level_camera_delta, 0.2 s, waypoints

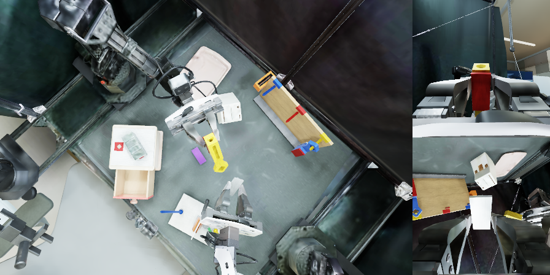R 78 629 -43, 11 51 86, -91 -30 29, 26. L 11 536 70, 38 -56 -74, -89 -1 -45, 24. Camera 885, 0 99 14, 100 0 0

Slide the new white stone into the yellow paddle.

R496480502509479493474 L500500500500500500476
